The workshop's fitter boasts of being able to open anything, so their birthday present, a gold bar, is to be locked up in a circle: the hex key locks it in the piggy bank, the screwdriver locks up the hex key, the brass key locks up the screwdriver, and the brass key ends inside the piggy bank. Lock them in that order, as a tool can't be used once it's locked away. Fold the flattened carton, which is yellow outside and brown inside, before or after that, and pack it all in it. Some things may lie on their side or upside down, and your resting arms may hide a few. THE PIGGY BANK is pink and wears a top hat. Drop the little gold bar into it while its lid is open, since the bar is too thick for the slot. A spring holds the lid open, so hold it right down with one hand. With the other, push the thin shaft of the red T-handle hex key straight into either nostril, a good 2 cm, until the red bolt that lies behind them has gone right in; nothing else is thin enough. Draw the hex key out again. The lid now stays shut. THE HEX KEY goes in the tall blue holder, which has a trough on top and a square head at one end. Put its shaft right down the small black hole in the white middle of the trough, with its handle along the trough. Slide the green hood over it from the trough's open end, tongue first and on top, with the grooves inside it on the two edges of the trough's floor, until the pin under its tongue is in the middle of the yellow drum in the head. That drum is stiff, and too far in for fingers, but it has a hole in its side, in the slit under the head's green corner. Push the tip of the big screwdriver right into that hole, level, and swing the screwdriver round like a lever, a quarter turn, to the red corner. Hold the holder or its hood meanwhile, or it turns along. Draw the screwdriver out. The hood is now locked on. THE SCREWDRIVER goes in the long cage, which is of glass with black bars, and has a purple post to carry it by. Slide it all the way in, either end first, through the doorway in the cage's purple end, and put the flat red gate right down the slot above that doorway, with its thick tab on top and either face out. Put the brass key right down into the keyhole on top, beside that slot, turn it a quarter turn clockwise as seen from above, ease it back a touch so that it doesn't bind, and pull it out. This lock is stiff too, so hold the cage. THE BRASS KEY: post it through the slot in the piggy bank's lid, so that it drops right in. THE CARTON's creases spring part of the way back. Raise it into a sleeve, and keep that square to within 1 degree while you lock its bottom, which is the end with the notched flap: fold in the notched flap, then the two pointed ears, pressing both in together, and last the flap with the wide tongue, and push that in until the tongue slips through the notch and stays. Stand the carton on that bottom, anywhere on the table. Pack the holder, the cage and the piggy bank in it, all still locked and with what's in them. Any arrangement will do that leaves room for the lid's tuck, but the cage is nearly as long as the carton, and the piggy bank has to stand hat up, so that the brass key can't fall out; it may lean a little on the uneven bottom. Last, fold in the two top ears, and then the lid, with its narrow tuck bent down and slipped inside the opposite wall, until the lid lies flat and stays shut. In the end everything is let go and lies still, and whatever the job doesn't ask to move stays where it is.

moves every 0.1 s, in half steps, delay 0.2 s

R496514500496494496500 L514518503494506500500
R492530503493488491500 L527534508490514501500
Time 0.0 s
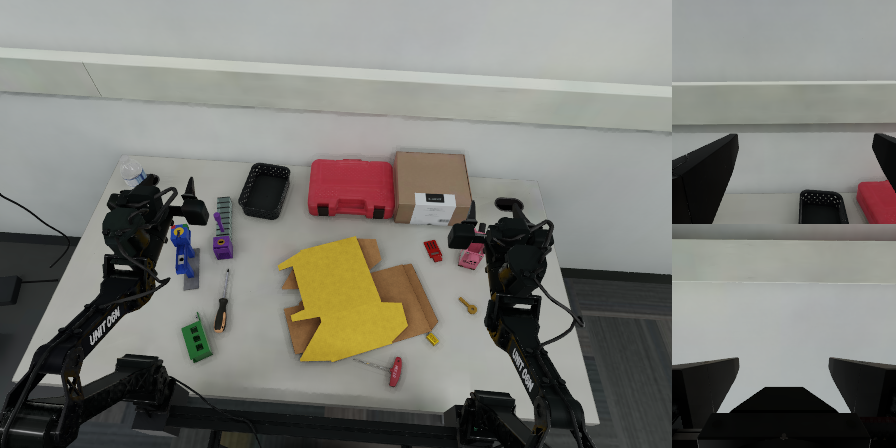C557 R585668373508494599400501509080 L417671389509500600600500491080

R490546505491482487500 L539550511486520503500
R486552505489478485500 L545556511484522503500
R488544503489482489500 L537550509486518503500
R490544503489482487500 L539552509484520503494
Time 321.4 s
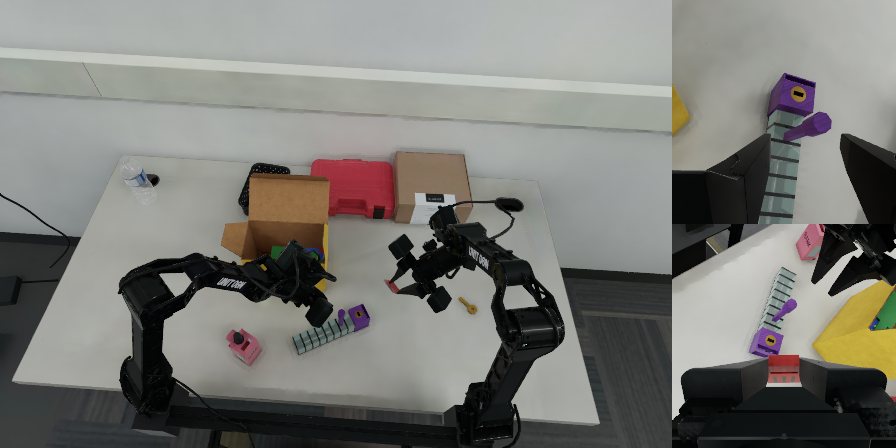C557 R538726349440580490442466574026 L500744350564577507550465421041

R465550515468514501490
R468556521472512500490
R473552518478510502490
R479542514482508501490
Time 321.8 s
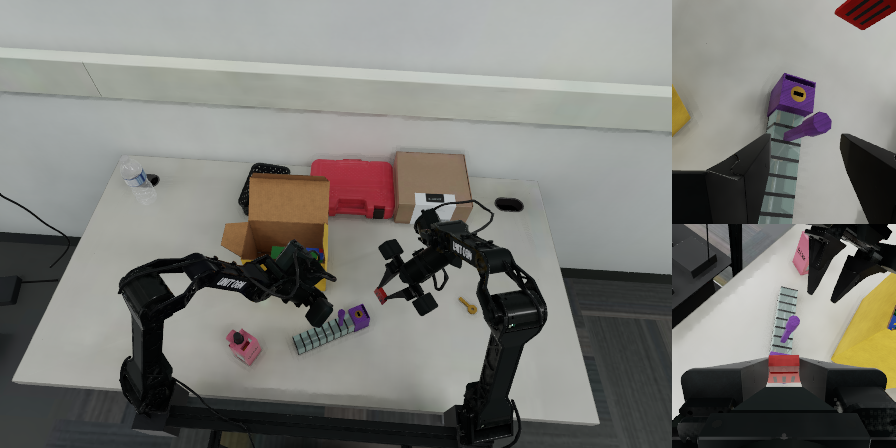C557 R531734350438576478450484585026 L500744350564577507550465421041

R483536509484508499490
R485532509488506499490
R489524507490504501490
R491518507494504500490
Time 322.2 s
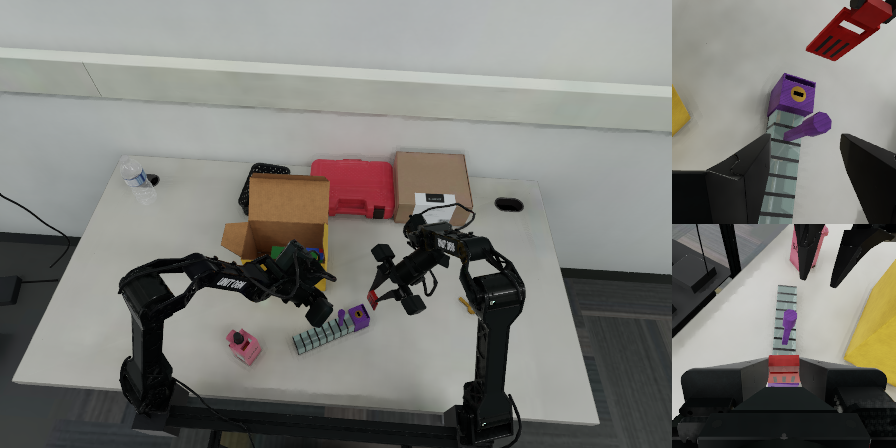C557 R528742352437573473455495589026 L500744350564577507550465421041

R494512506496502500490
R494510502496502500490
R494508502496502500490
R494508502
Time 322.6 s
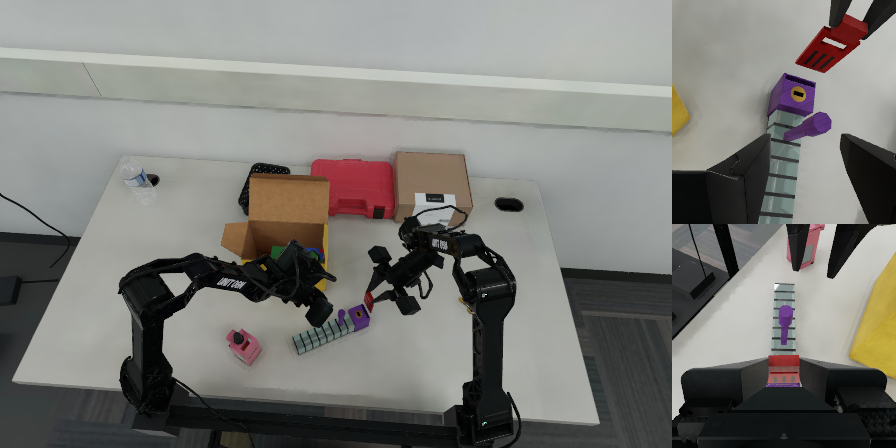C557 R526746352437572471457499590026 L500744350564577507550465421041

R494510502496502500490
R496508504
R496508502496502498490
R498504504
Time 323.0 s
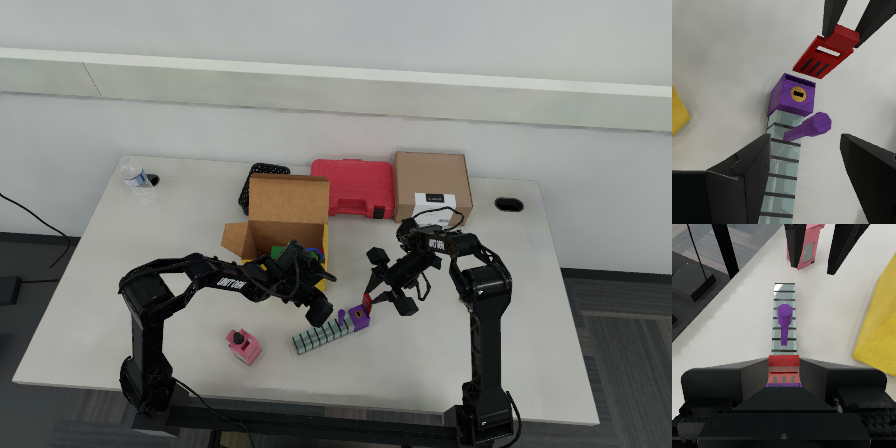C557 R526748352436571470458501591026 L500744350564577507550465421041

hold
hold
hold
hold
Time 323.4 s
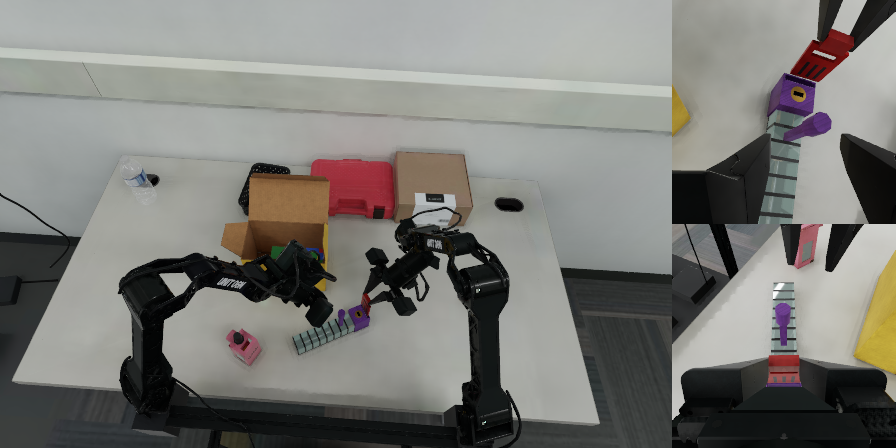C557 R525748353437571469458502591026 L500744350564576507550465421041

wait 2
R500502500
R500504498
R502508498
R502510498502500500490
R500510498
R500510498
R500508498
R502508498
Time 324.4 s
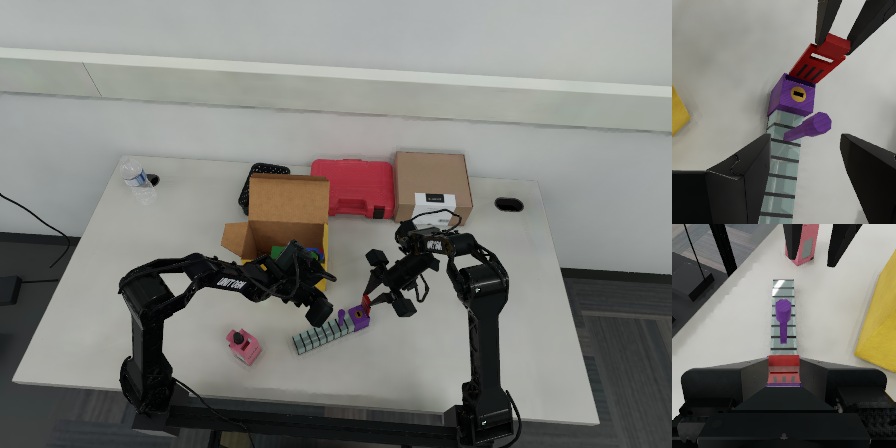C557 R525750352436571470458501591026 L500744350564576507550465421041

R500508500
R500508500
R500510498
R500508500
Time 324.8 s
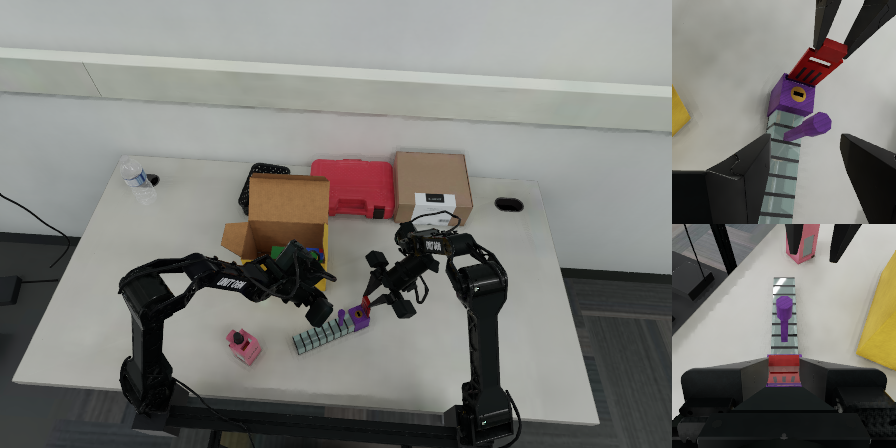C557 R525752352437571470458501591026 L500744350564576507550465421041

R500510500
R500512500
R500516500
R500522500
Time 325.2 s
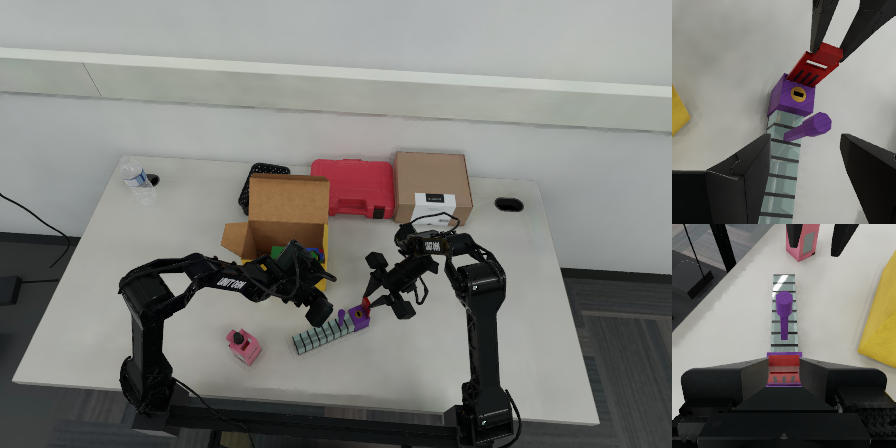C557 R525754352437571470458501591026 L500744350564576507550465421041

R500524500
R500524500
R498524500
R500526500
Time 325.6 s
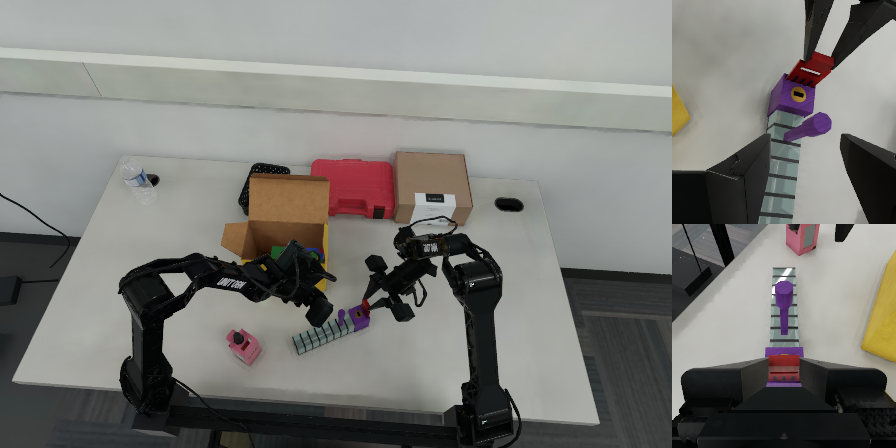C557 R525758352437571470458501591026 L500744350564576507550465421041

R500524500
R498520500
R500512502
R500510500
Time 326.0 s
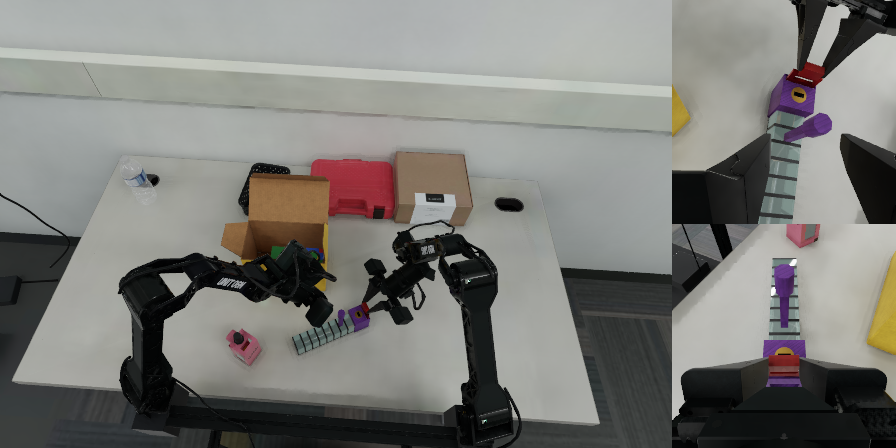C557 R525763352437571470458501591026 L500744350564576507550465421041

R500510502
R500508500
R500508500
R500510500
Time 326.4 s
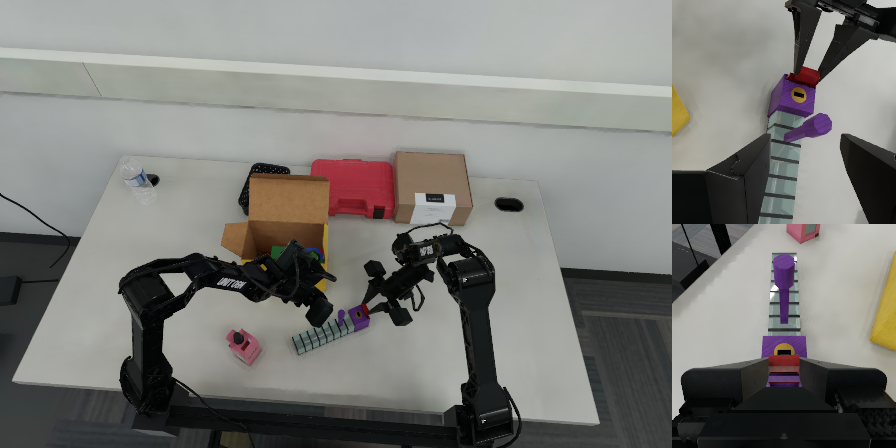C557 R525765352437571470458501591026 L500744350564576507550465421041

R500510500
R500508502
hold
hold
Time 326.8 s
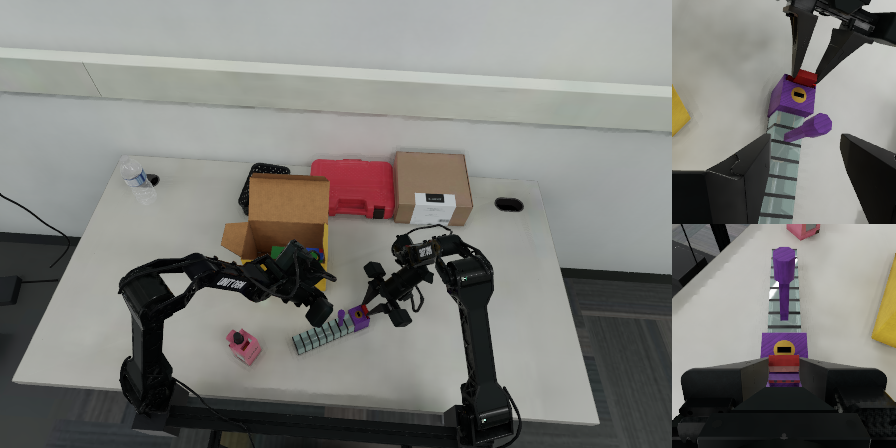C557 R525766352437571470458501591026 L500744350564576507550465421041

hold
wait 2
R500498498500502498518
R500500500500500498518
R500500498500500500515
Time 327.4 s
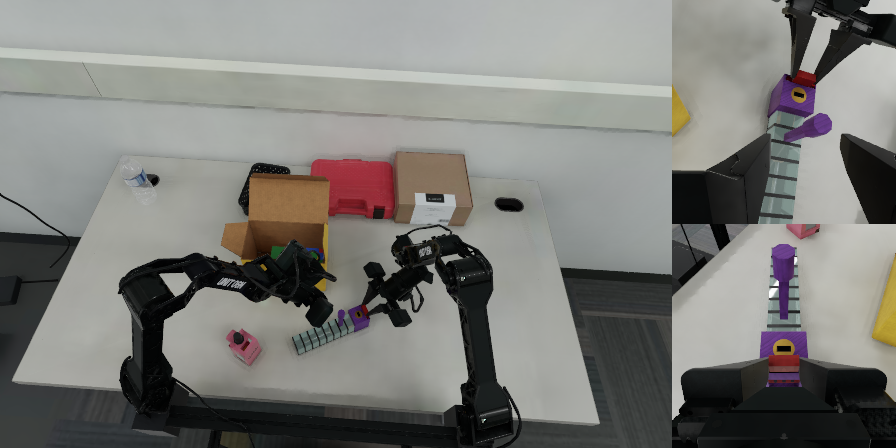C557 R525767352437572470459501591033 L500744350564576507550465421041

hold
hold
hold
hold
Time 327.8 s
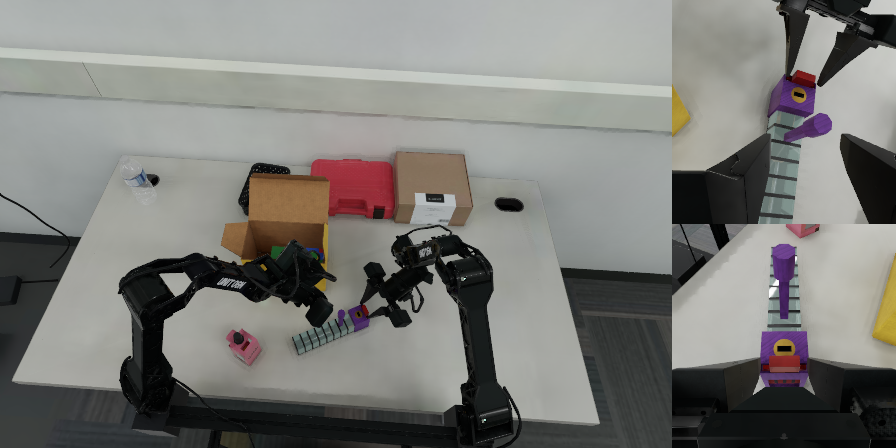C557 R525767352437572470459501591041 L500744350564576507550465421041

R510490503
R523480508
R541474513500506498500
R555476516500514498500
R567492509498522498500
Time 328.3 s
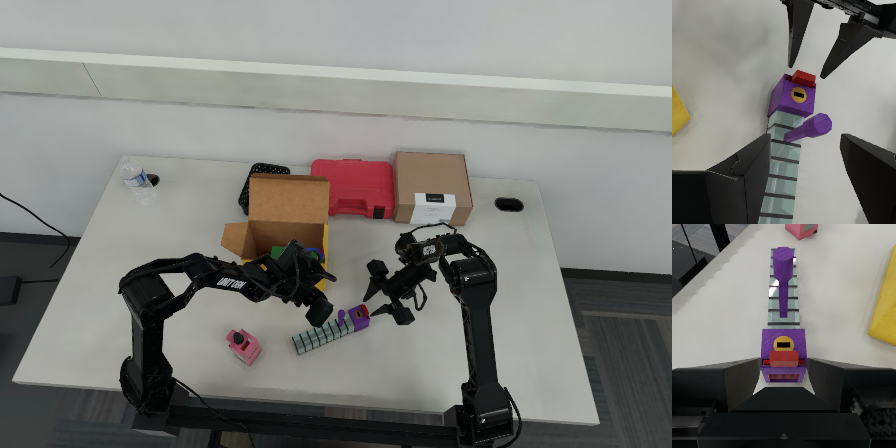C557 R529763353436572471460501591041 L500744350564576507550465421041

R571504504498528498500
R550506502500520498500
R548508504500522496500
R560512503500526496500
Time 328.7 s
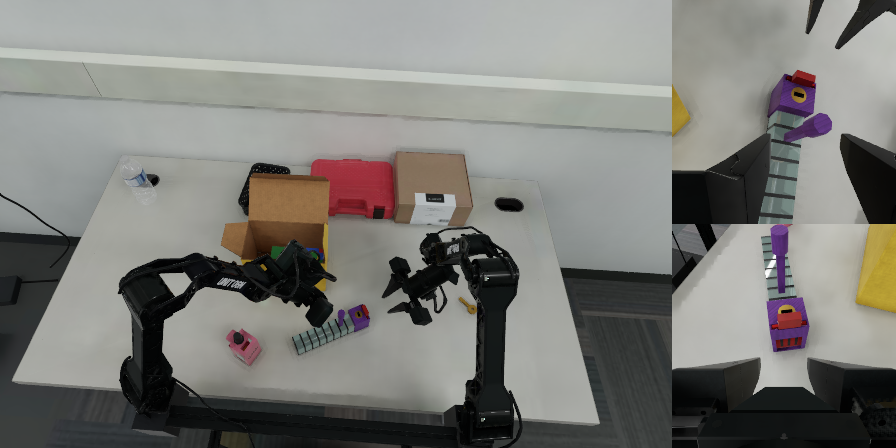C557 R542763355434572482476502597041 L500744350564576507550465421041

R556512502500526498500
R556510504500526498505
R562514503498528496505
R556512504500524496500
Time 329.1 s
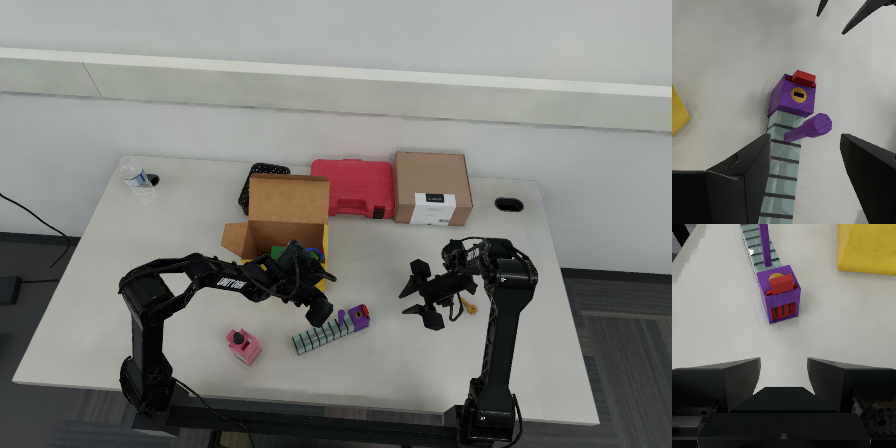C557 R551765355433574492491503600043 L500744350564576507550465421041

R554510504500524498500
R562514503500528498500
R558512501500526498500
R556512502500524496500
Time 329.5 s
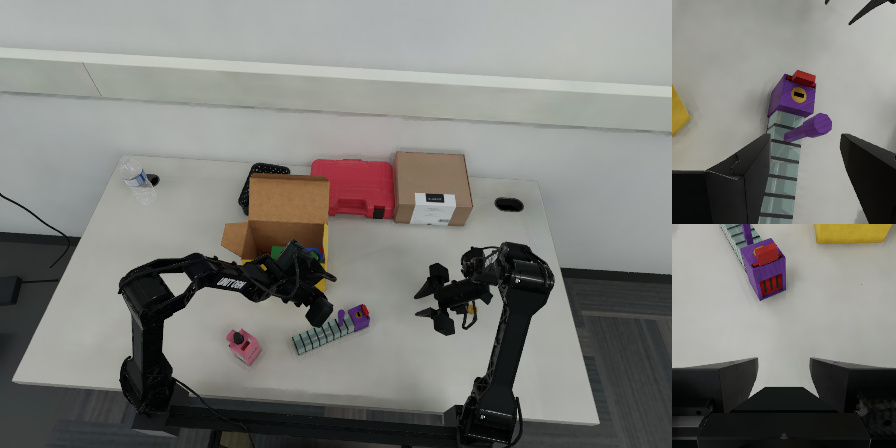C557 R564767356434575505511504599046 L500744350564576507550465421041

R562512501498528496500
R558510503500524498500
R558512501500526498500
R564514501500528496500
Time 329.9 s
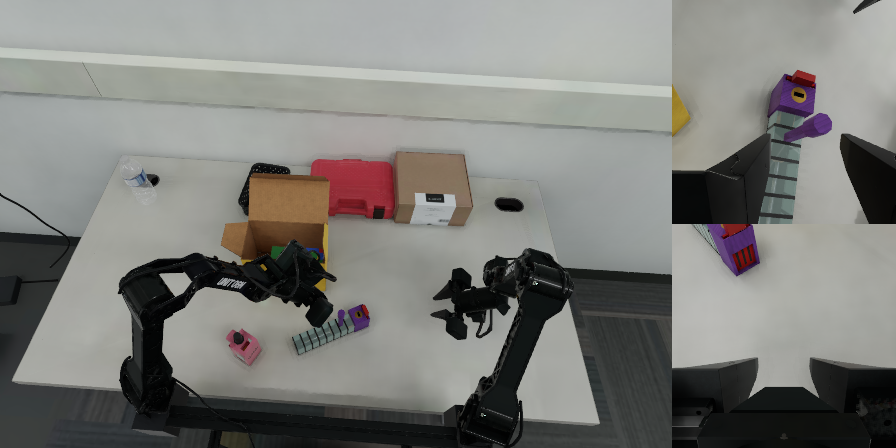C557 R575769357438576516529504596046 L500744350564576507550465421041

R556512500500524498500
R556512504500524498505
R564512503500528498505
R556510504500526496500
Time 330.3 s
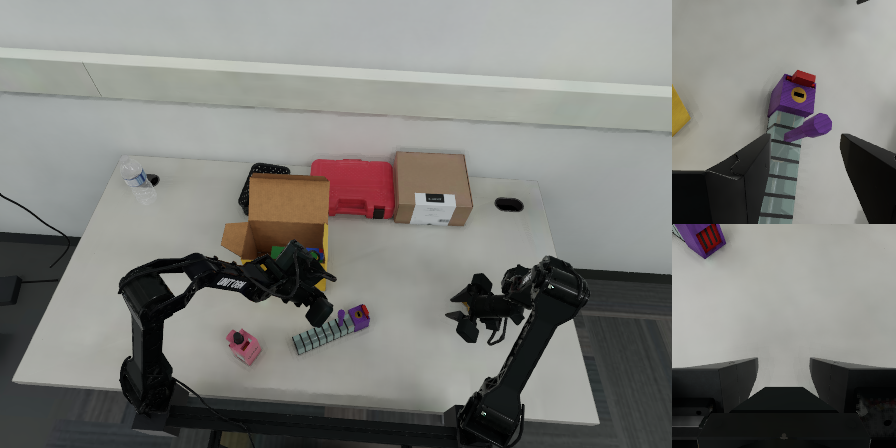C557 R586772357442577526544503590047 L500744350564576507550465421041

R554510502498524496500
R550510502498522498500
R552510502500522498500
R536506501500516498500
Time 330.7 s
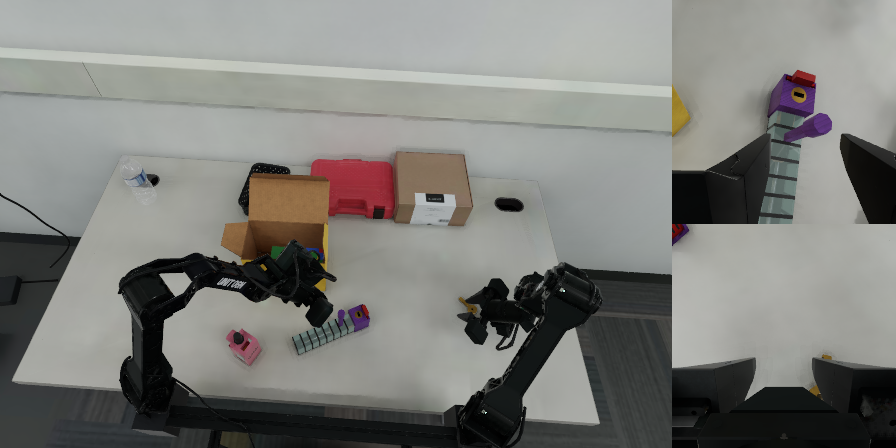C557 R599774358450579536562503579050 L500744350564576507550465421041

R526506500500512500500
R524506500500510500500
R524506502500510498500
R520502502500508498500
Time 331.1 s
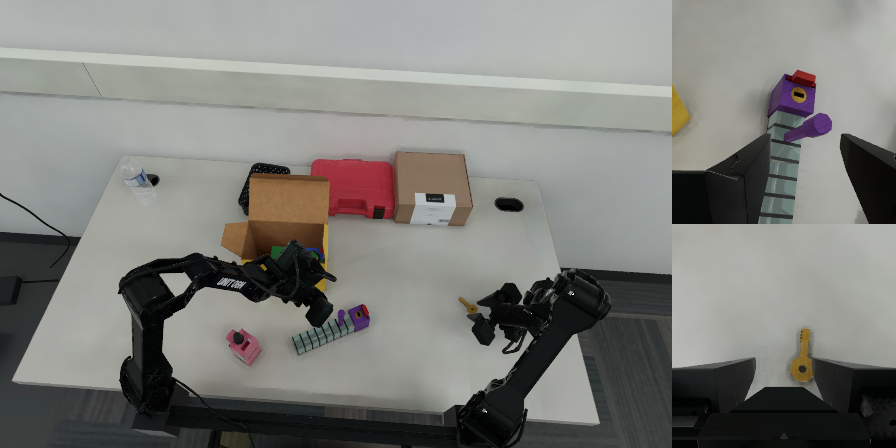C557 R603775358454579540567502574050 L500744350564576507550465421041

R514502503500506498500
R512502501500506500500
R510502501
R510502501500504500500
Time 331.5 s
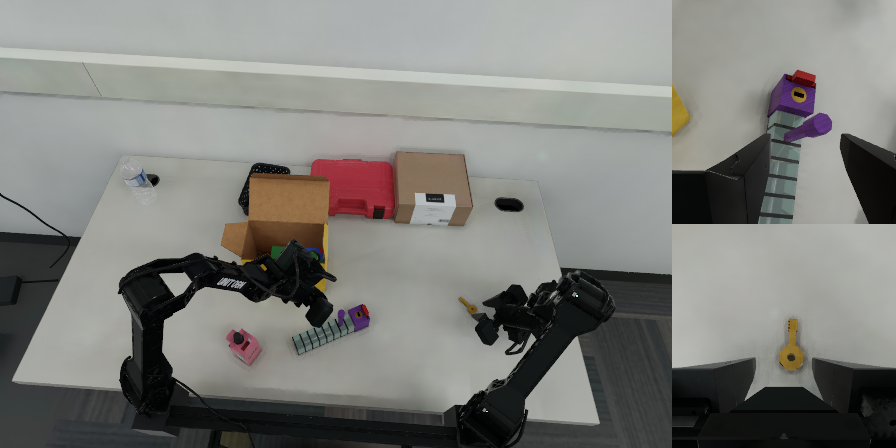C557 R606776358456580542571502570050 L500744350564577507550465421041

R510502501500504498500
R510504499
R504502500
hold
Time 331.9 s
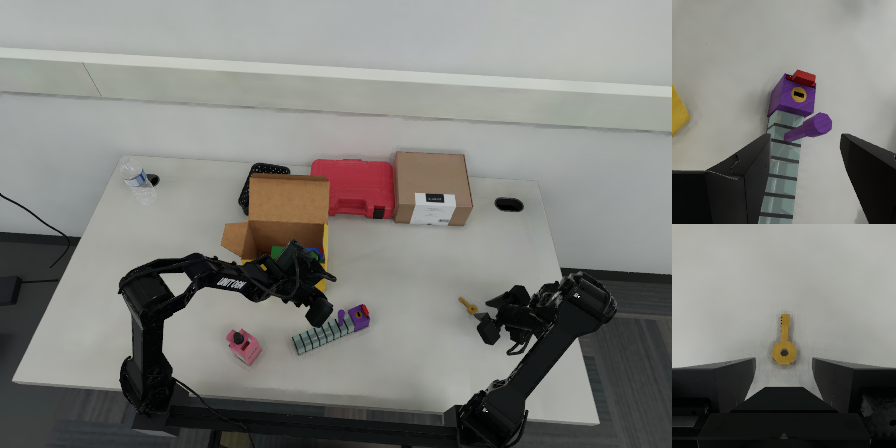C557 R609776358458580543573502568050 L500744350564577507550465421041

hold
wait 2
R498508504500502500500
R493518511
R489524513
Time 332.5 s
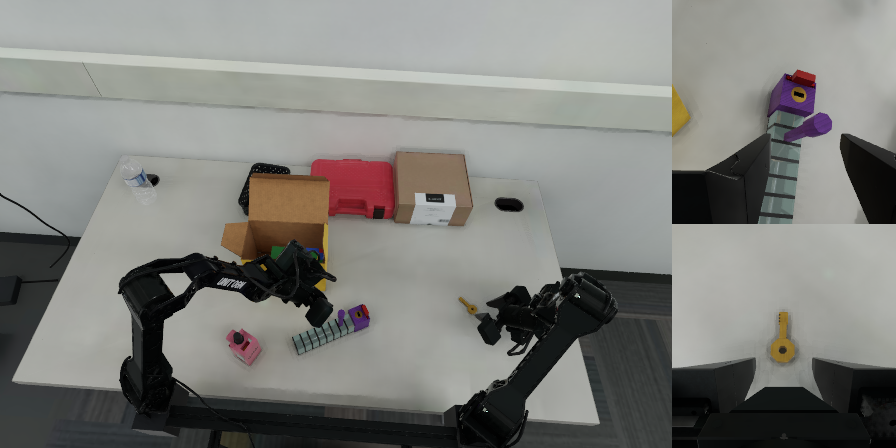C557 R609777359458580543573502568050 L500744350564577507550465421041

R489520511
R491516511
R493514509
R496512506
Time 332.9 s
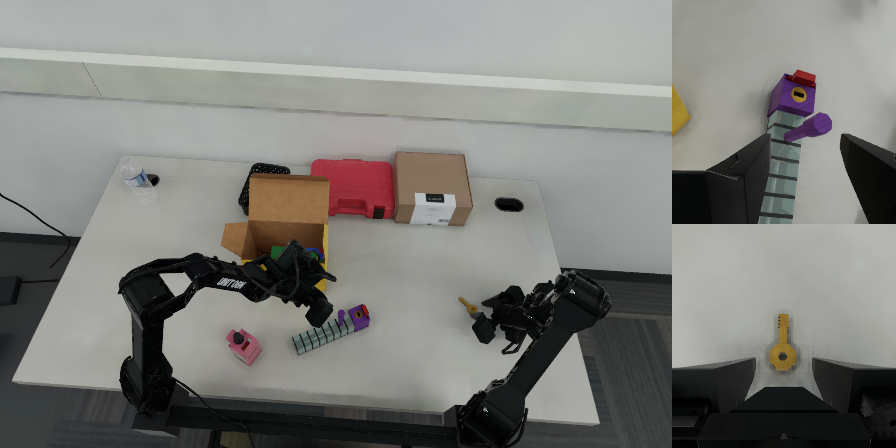C557 R606781361458580543574502568050 L500744350564577507550465421041

R494510504
R494510504
R494510504
R496506504
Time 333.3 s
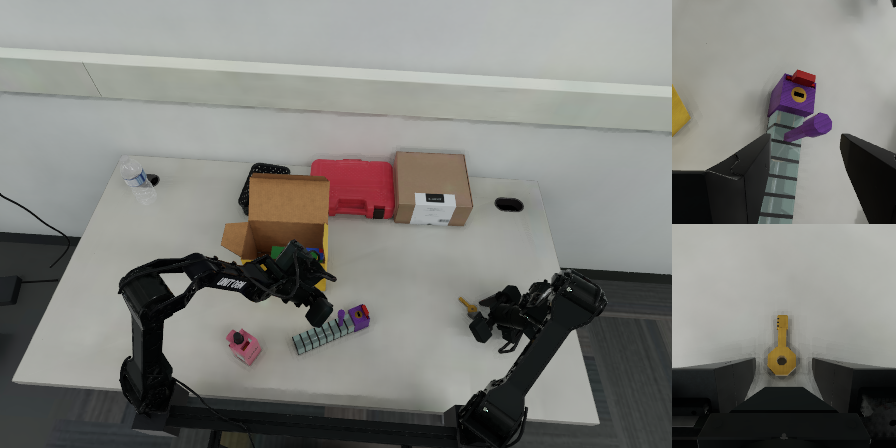C557 R605783362458580543574502568050 L500744350564577507550465421041

R498504504
R498506502
R498504502500500500460
R498502502500500500460
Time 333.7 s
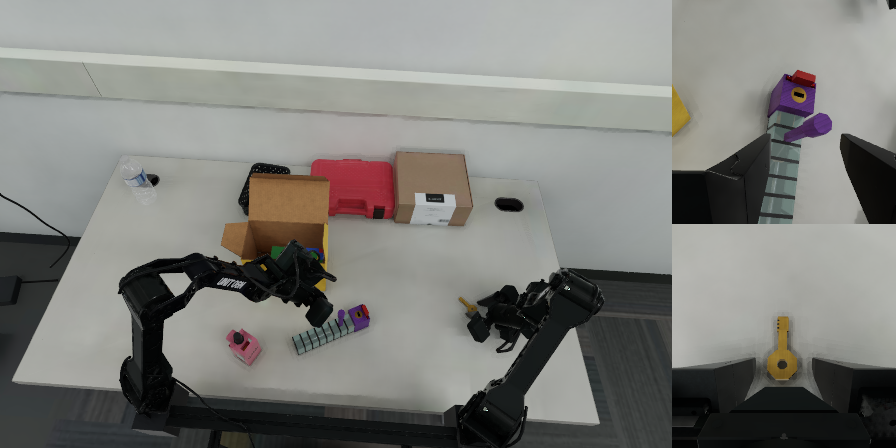C557 R605784363458580543574502568050 L500744350564576507550465421041

R498502500500500500462
R500500498500500500475
R500502498500500500475
R498502498498500502475
